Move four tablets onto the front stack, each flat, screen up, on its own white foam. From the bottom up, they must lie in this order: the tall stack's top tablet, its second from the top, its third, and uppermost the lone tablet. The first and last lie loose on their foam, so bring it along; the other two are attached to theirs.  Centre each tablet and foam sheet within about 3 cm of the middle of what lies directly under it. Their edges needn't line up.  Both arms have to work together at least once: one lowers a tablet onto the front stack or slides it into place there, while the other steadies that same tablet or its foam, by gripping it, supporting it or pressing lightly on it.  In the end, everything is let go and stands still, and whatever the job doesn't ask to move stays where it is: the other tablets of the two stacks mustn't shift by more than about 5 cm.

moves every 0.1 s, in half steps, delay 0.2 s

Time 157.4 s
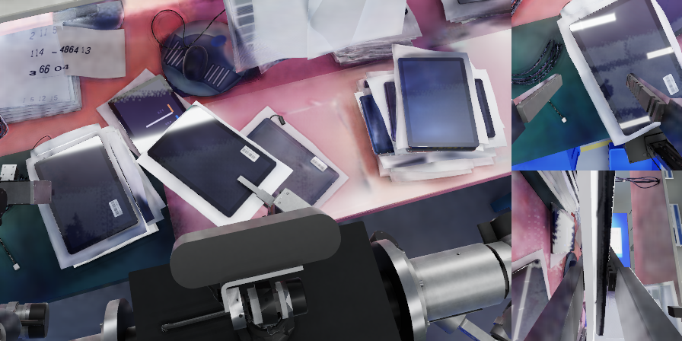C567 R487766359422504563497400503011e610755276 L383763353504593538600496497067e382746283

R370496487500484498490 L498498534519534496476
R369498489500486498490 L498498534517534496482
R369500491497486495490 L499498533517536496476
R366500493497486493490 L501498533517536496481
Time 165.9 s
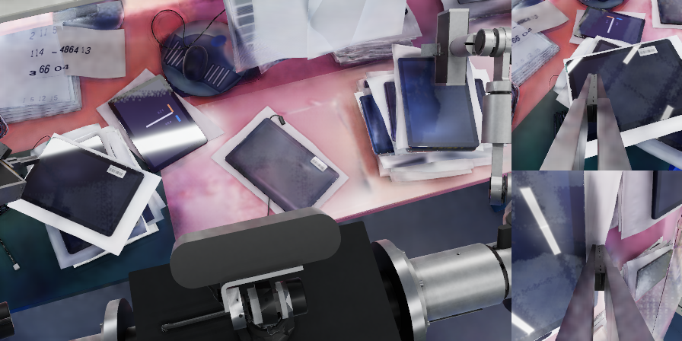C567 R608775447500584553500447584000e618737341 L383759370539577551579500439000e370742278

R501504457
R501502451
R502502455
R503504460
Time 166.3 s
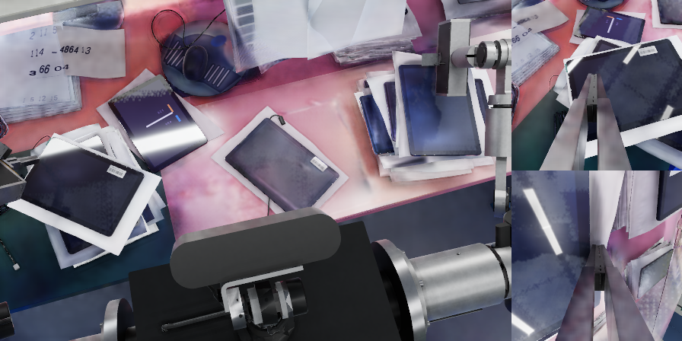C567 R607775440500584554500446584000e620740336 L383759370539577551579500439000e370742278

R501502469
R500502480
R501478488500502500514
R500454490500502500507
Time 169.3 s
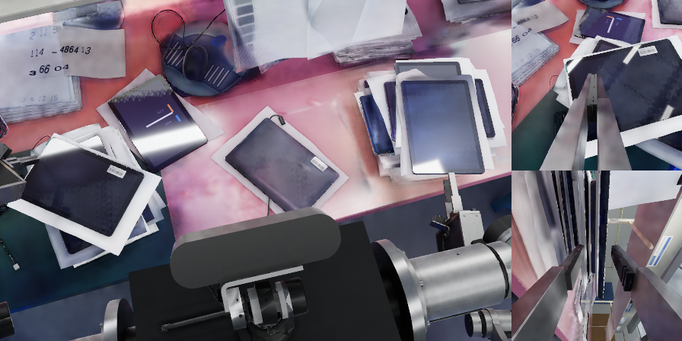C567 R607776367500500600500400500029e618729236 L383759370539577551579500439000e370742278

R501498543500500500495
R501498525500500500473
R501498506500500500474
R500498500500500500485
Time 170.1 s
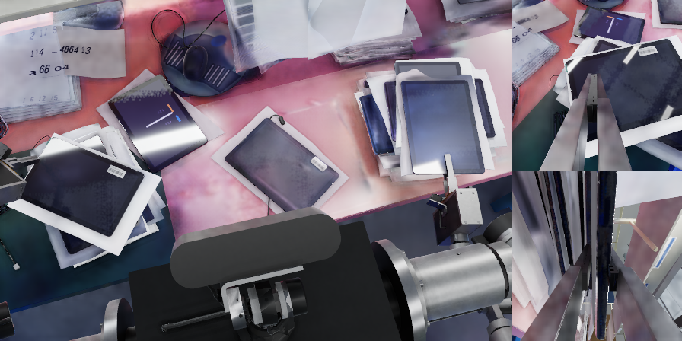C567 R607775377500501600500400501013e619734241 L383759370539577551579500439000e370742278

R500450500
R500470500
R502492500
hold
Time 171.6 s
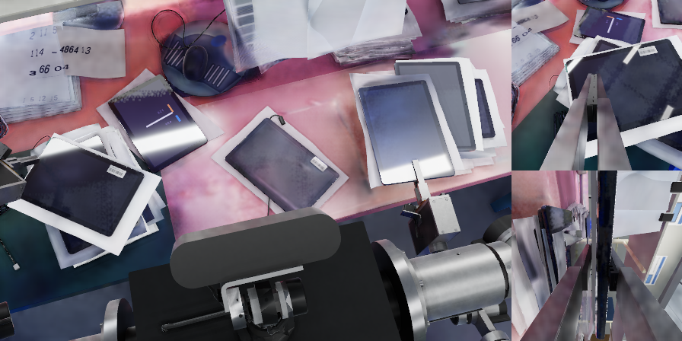C567 R582765368484500599500400500013e617728235 L383759370539577551579500439000e370742278

R377492471500478500490
R375494474500476500490e480516506
R374496478498476500490
R375496482498476500490
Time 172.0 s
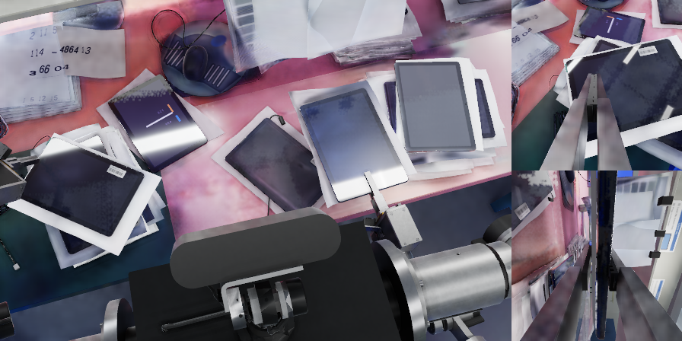C567 R555764361467501594500400501013e615730235 L383759370539577551579500439000e370742278

R372498484500476500490
R374498486500476500490
R374498486500476500490
R374496486500476498490
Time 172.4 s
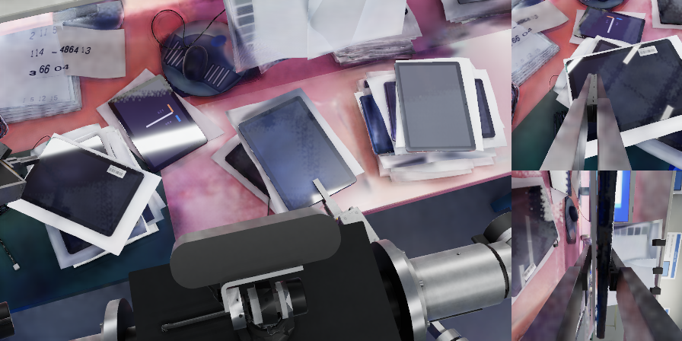C567 R527764357450502587499400502013e611736240 L383759370539577551579500439000e370742278

R372496486500476500490
R372496486500476500490
R374496484500476500490
R374494484500476500490
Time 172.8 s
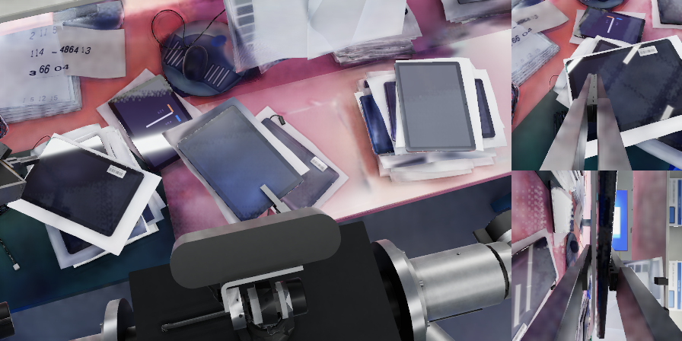C567 R496764353433503575497400502013e603747253 L383759370539577551579500439000e370742278

R372496488500476500490
R371496490500476500490
R372496494498478498490 L497502503
R373496500498480498490 L496502509
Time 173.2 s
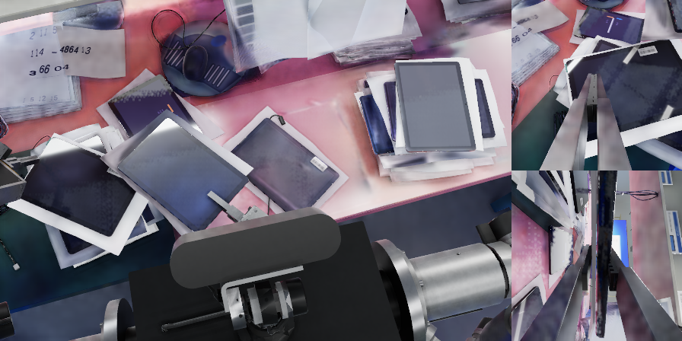C567 R469764350421504561496400502013e593755269 L383759370539577551579500439000e370742278

R374496507497482495490 L495500511
R373496511497484493490 L493502513
R378494514497484495490 L495502513
R384494515497484495490e416474600 L495500511
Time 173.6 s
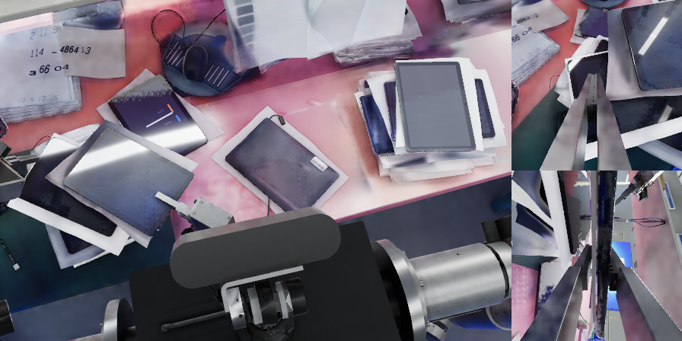C567 R445765351414509551492400504013e579757286 L382760371539577551579499439000e370741279

R411492513499490496490 L497510505
R435492508501492496490 L500520502
R465496502 L500514500
R490494500
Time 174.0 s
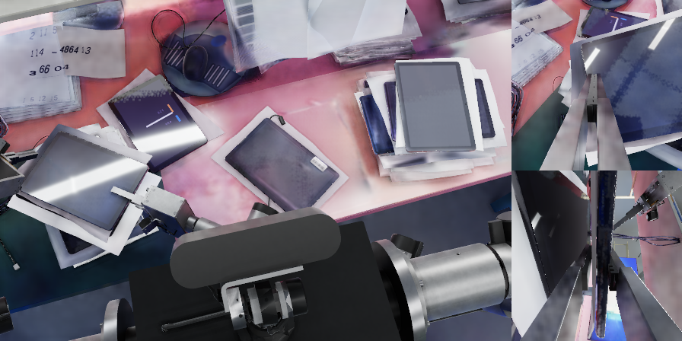C567 R423766354410514542488401506013e563753302 L381761373539577551579500439000e370741280

hold
hold
R496506499498500498490 L500522500
R494512501497500493490 L500544500
R496512501497500493490 L500548498
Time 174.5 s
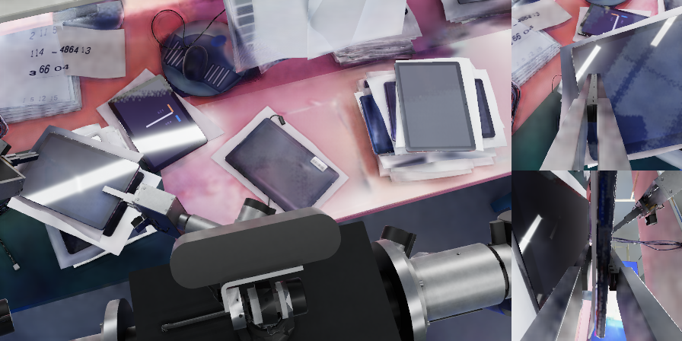C567 R420765354410514541487401506013e560751305 L381763373539577551579500439000e370741279

R498510502497500495490 L502542498
R498512500500500500490 L500532498
R500514498503500507490 L500522500
R502520498502500509490 L500512500
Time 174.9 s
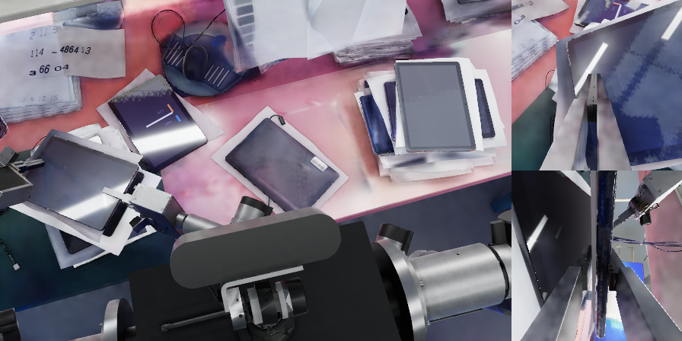C567 R419768354411518541483402507012e559751306 L381772373539577551579500439000e373744276

R500500500500500500490 L500500500
R500500500500500500490 L500500500
R500506500 L498496498
L500492498
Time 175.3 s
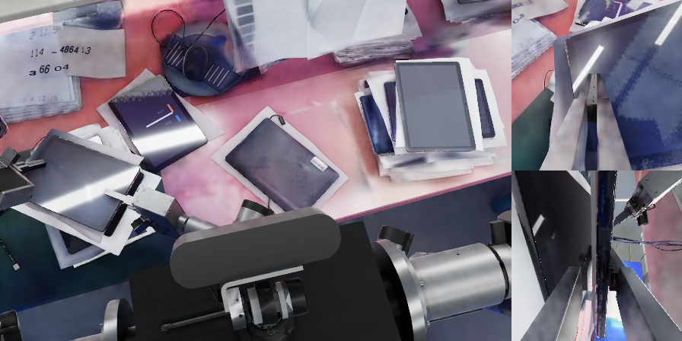C567 R420770354410515541486401506012e559751305 L381773374539576552580500439000e373744275

hold
hold
hold
R502508498502500502490 L500506500
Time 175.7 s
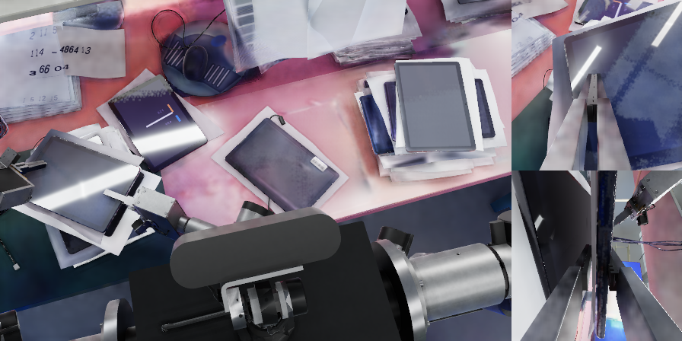C567 R420770354410514541487401506013e559751305 L381773373539577551579500439000e373744275

R503514497503500505490 L500510500
R502516498503500507490 L500508500
R502516498503500507490 L500506500
R502512498503500507508 L500506500
R502510498 L498504500
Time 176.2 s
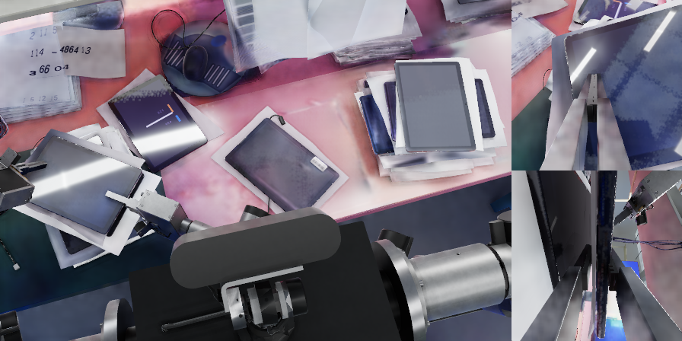C567 R420773354409510541491400504012e558751303 L381774373539576551579500439000e373745275

R502504500502500502514 L498504500
R500500500502500500511 L498506500
R505500497
R512502494
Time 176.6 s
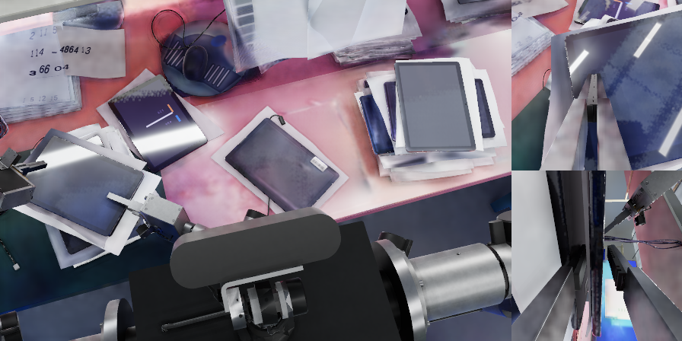C567 R420774353409506541494400503023e558751302 L381774374539576552580500439000e373745275

R525502489
R536502485
R543504481
R548506480
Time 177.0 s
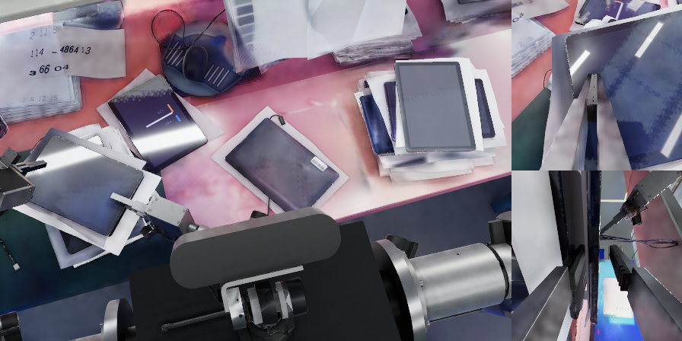C567 R424773352409506541494400502025e562753301 L381774374539576552580500440000e373745275

R543506483
R538506484
R532498487 L500488500
R527494488 L500478500
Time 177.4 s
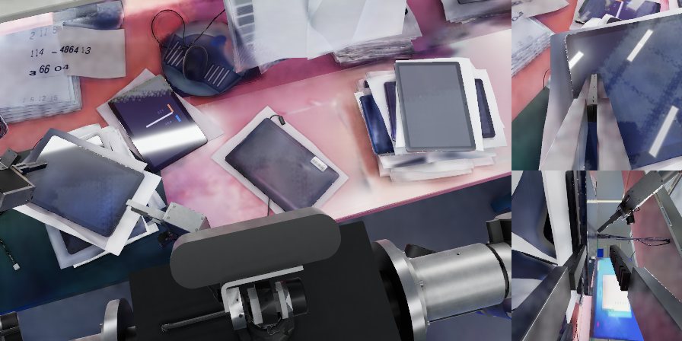C567 R433773348409505541495400502026e571756297 L381775374539576552580500440000e373745275

R516498493 L500486500
R504502499 L500496500
hold
hold
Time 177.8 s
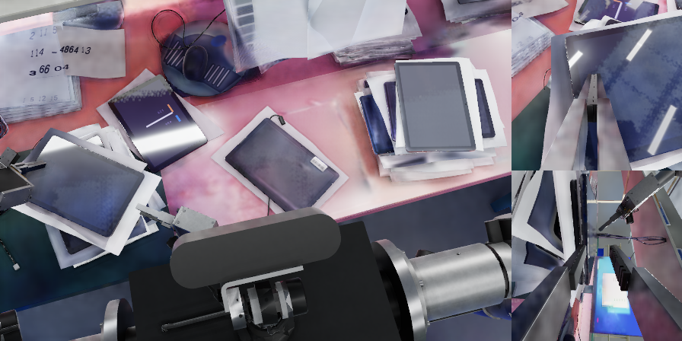C567 R437772346409506541495400502026e577758295 L381773373539577551580500439000e373744276

R522500511498506500500 L500480502
R545498520498510498500 L500464500
R573496533499518496494 L500448500
R595490544497524495494 L500436502
R606494550495524495493 L500444502
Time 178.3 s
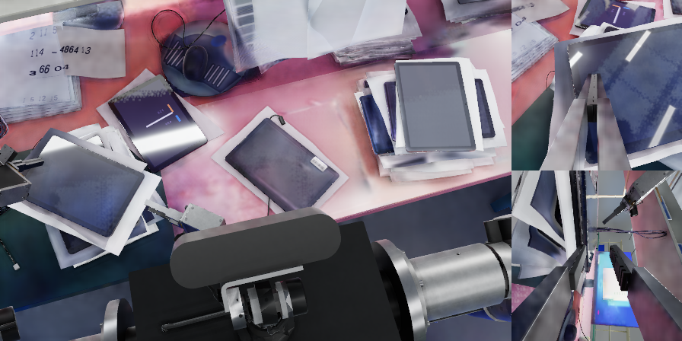C567 R444771349412506547494400503024e581758291 L381768373539577551580500439000e372743277

R610496557497524495495 L500456500
R609496563497526495495 L500476500
R606496565495528495500 L500494502
R604496566495528495500
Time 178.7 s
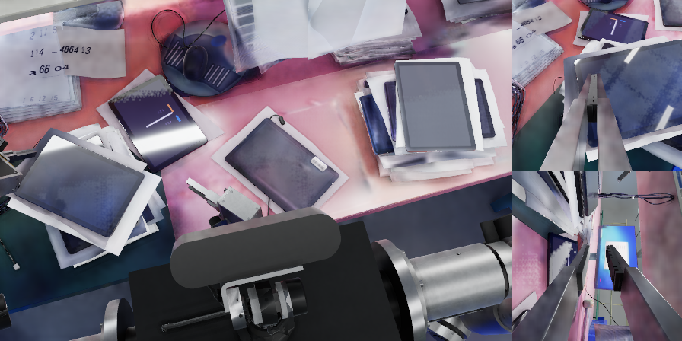C567 R467768361422510562492401507017e590758279 L381757373539577551579500439000e369739281

R604496568495526495500
R603496570497526497495
R604496568497526497495
R604496566495526495500
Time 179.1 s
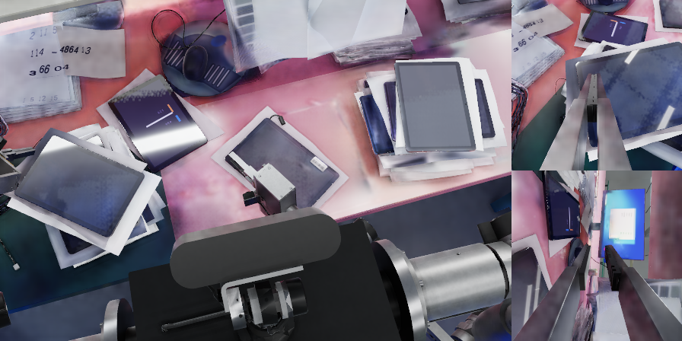C567 R489767376437515576491401512014e593756271 L381757373539577551579500439000e369739282

R605496564495526495500
R607498563487524495500
R607500561481524494500
R608500559475524492500
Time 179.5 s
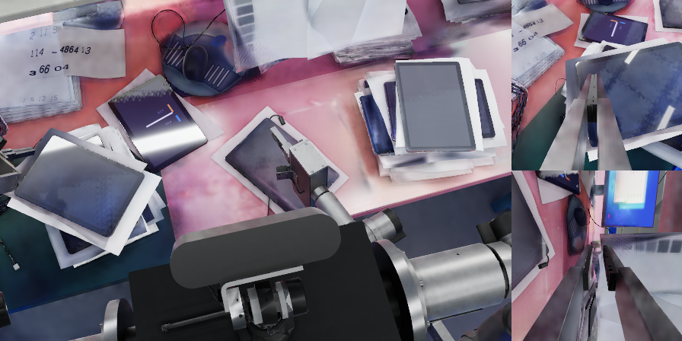C567 R513766390454521586491402518011e594755269 L381757373539577551579500439000e369739282

R608502557469522491500e513516569
R611500555469522491500e515516587
R613500556470522489500
R611502555467522491495
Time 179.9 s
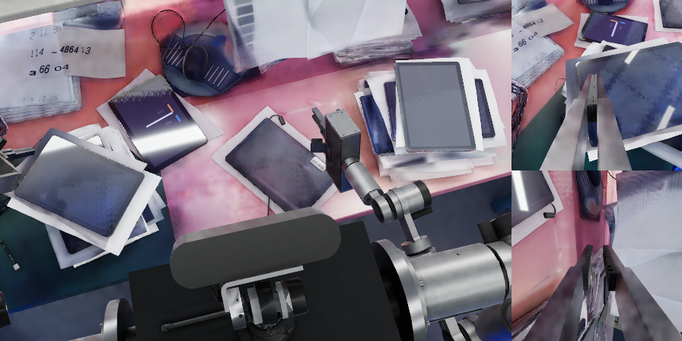C567 R537767403471541587490409540011e594757279 L381757373539577551579500439000e369739282

R609500555467522493495
R606502558469520493493
R603504560471520492500
R603504564477514495500
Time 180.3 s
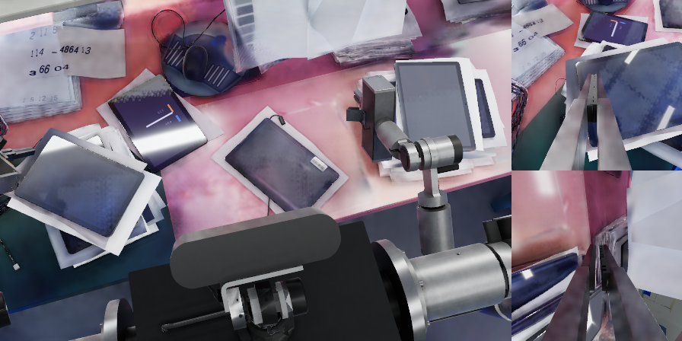C567 R561767415489563577493422562002e592757301 L381757373539577551579500439000e369739282

R602506568482506498500e549470591
R601510572484504500500e555464584
R598514573484506500500
R593512572484506498500
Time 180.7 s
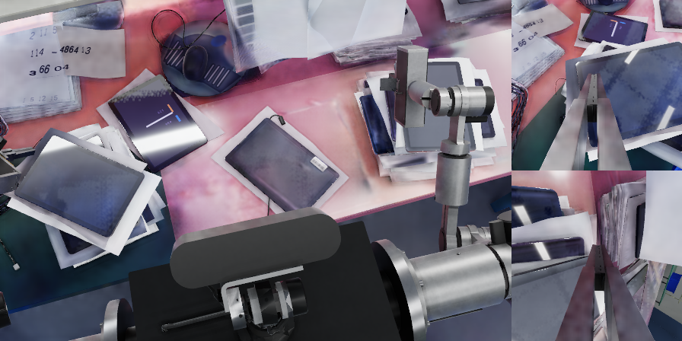C567 R586770431497577564497436577000e598750325 L381757373539577551579500439000e369739282

R587510569484504498500
R566506554488504499500
R549504540492504500500
R524502520
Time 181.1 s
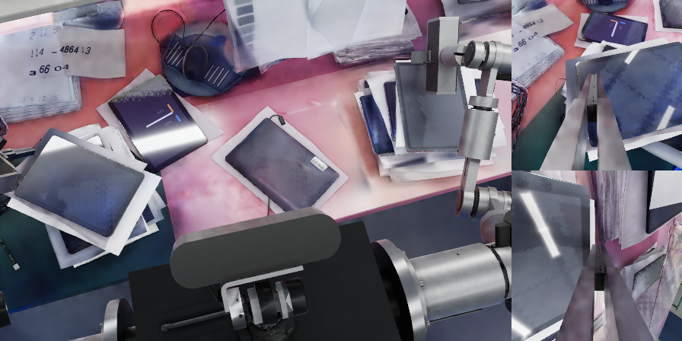C567 R602772444500583556499444583000e604742338 L381757373539577551579500439000e369739282

R505498503
hold
hold
hold
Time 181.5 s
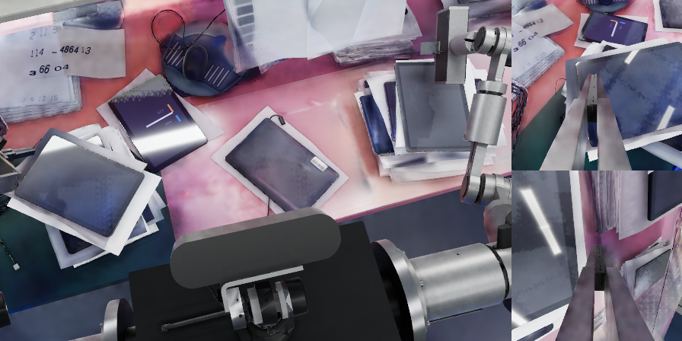C567 R607773447501585553500447585000e606739343 L381757373539577551579500439000e369739282

hold
R500516502
R498530502
R498526500
R498520498
R500514492
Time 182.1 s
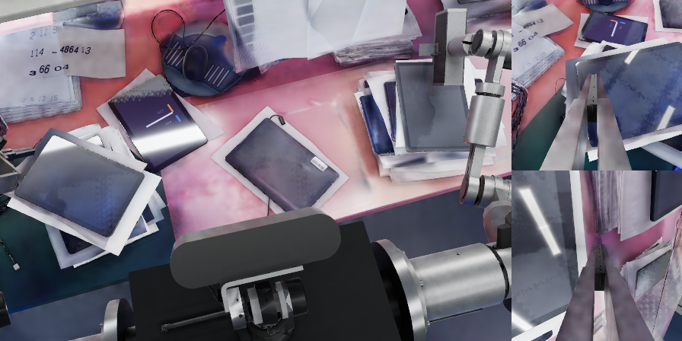C567 R607776448501584554500446584000e606740342 L381757373539577551579500439000e369739282

R501508486
R499506475
R501504469
R501502459
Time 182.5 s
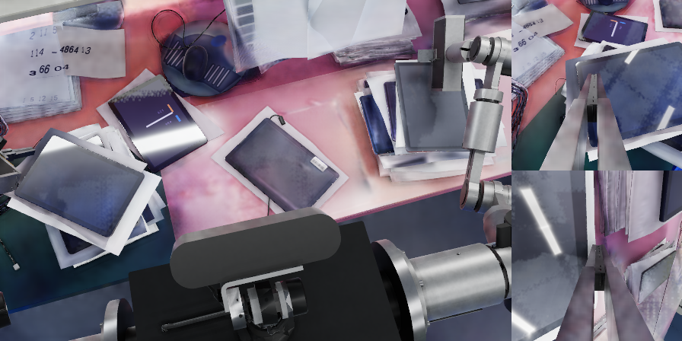C567 R607778446501584554500446584000e606741339 L381757373539577551579500439000e369739282

R500502453
R500504455
R500502461
R500502471
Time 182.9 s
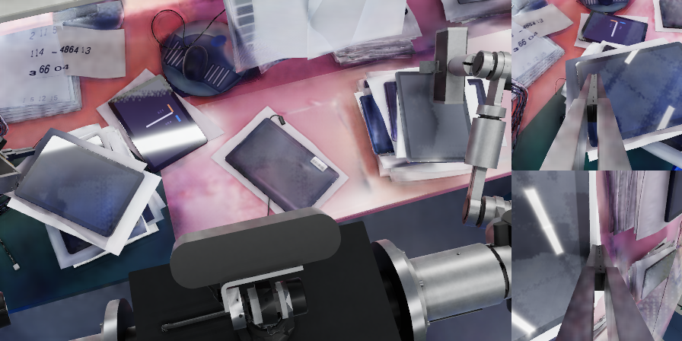C567 R607778437501584555500445584000e607745333 L381757373539577551579500439000e369739282

R500504480
R501480486500498500514
R500456490500498500507
R501458457512500501500
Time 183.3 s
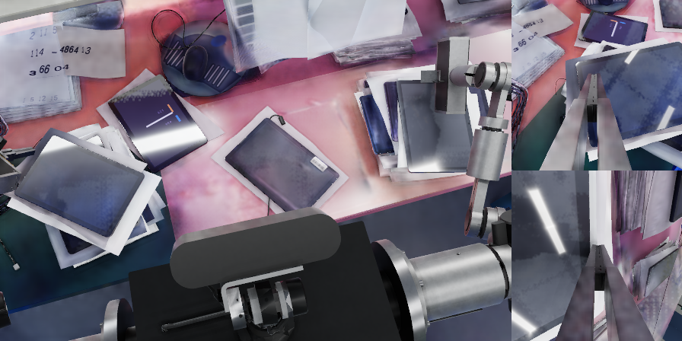C567 R607778432500584554499446584002e609748328 L381757373539577551579500439000e369739282

R502468425527500500500
R502482398533500499500e536542330
R501496384534500502500e535526289
R502498380537500500505
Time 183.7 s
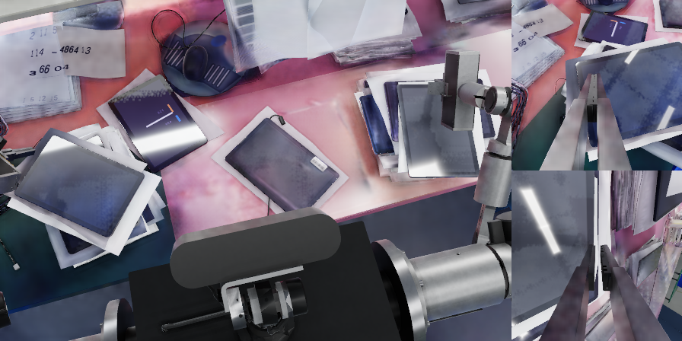C567 R607770420500576565499435576005e612751313 L381757373539577551579500439000e369739282

R502498382537500500505
R501504385534500502506
R503506394534500502500
R502506398537500500506
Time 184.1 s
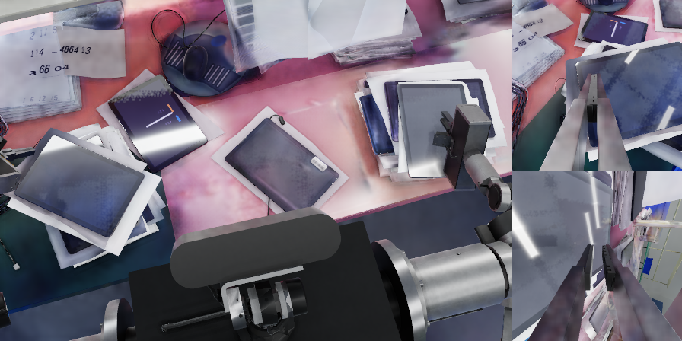C567 R607767393499550587499413550012e616745261 L381757373539577551579500439000e369739282

R502508400537502500505
R504506400536500502506
R502508400535498500500
R502530427531500499507e502490492
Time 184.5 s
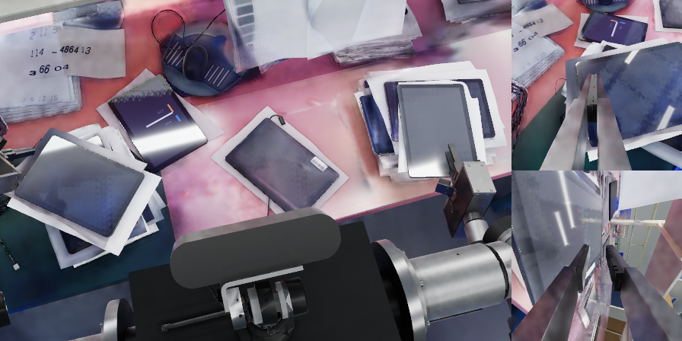C567 R607767375499526597500403526019e620726234 L381757373539577551579500439000e369739282

R499548451531500501506e480534514
R498550483521500498505
R497550505512500501500
R499526506506500501500
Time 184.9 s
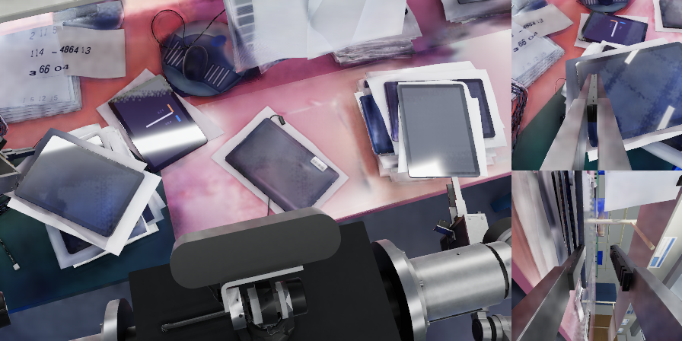C567 R607774361499504600500400504028e622723233 L381757373539577551579500439000e369739282

R500504502
hold
hold
hold
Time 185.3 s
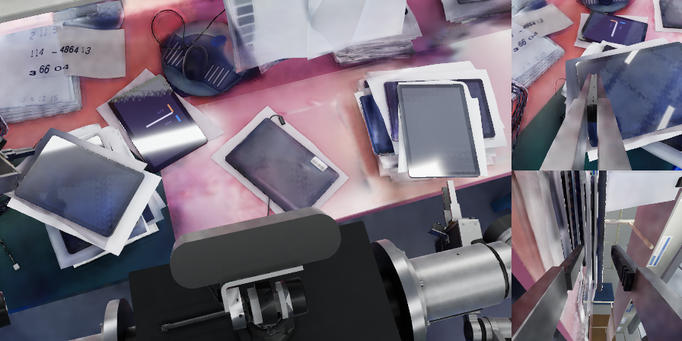C567 R607779362499499600500400499029e621729237 L381757373539577551579500439000e369739282

R496500518
R495500534
R496498546
R498498555
R499498551500502500495
R501498543500500500495
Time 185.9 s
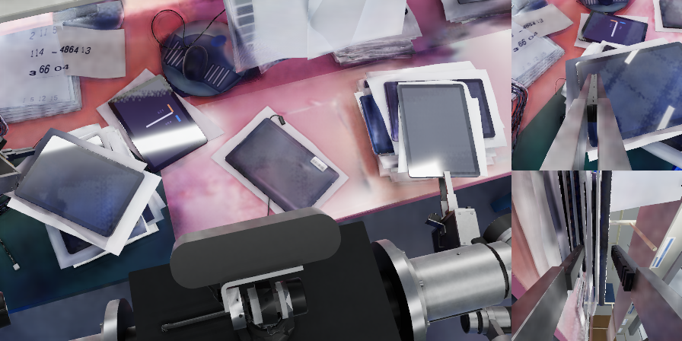C567 R606779369499500600500400500029e620732240 L381757373539577551579500439000e369739282

R499498522500500500473
R501498506500500500474
R500498500500500500485
R500496500502500500488
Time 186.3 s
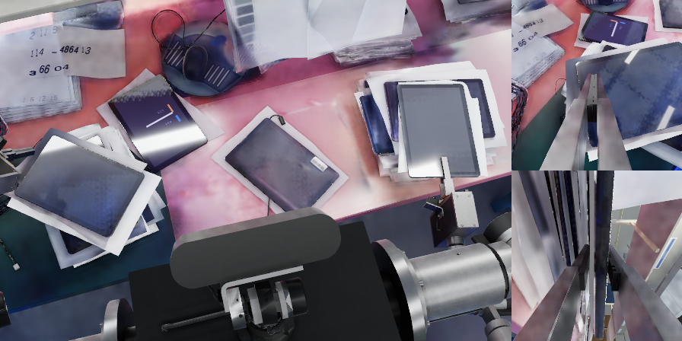C567 R606779376499500600500400500013e620735244 L381757373539577551579500439000e369739282

R500488500500500500488
R500478500500500500488
R500464500
R502450500
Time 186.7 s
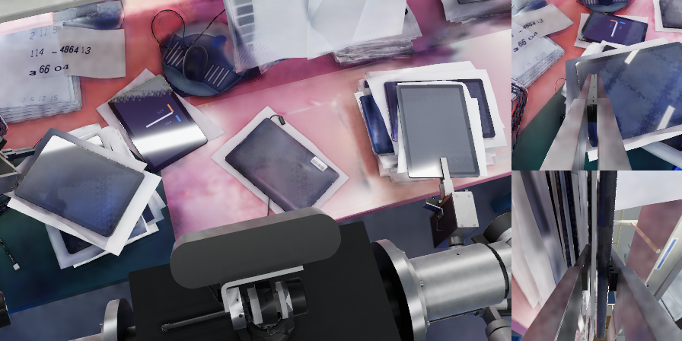C567 R606778376499501600500400501013e620734243 L381757373539577551579500439000e369739282

R502470500
R500492500
hold
hold
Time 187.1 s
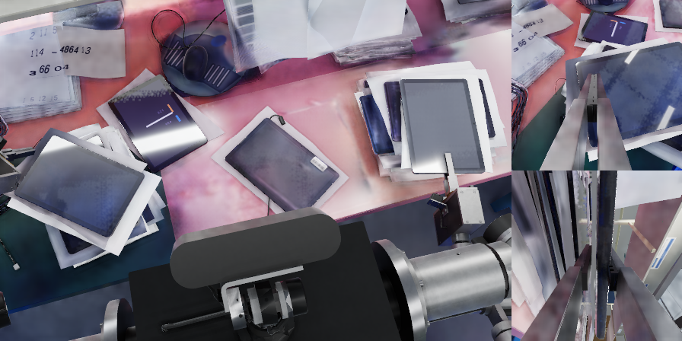C567 R606772376499501600500400501013e621732240 L381757373539577551579500439000e369739282

hold
R477492493500496498490
R454486486500492498490
R424480475500486500490
R403476468500482502490
R389474463500480502490
